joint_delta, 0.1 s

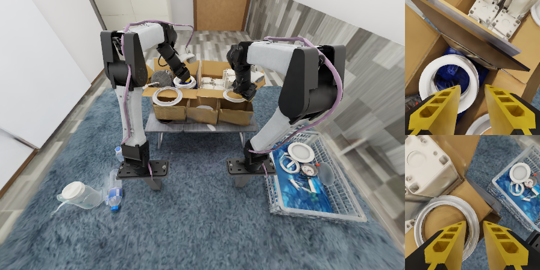R joints 14 81 67 -64 24 62, 284 -230 404, 28 -36 -89, -77 -63 1, 28. L joints -14 118 112 -67 25 45, 429 56 418, 15 -47 -87, -89 -44 8, 39. Camera -248 -3 799, 61 -3 -79, -3 -100 2

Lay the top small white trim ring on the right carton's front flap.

R498498494492509507499 L501500500498504500499
